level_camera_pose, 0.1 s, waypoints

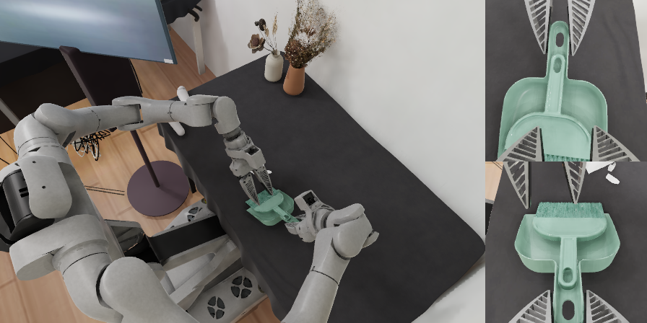R 162 1011 400, -27 89 36, 82 1 58, 30. L 68 1012 495, 40 79 -47, -76 0 -65, 49. Camera 1113, 0 85 53, 100 0 0
R540753350473589536582501558030 L517753374540579453424500435049

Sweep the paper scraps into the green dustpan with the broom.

R541750350475590535582500558000 L526750372535581453419500441049
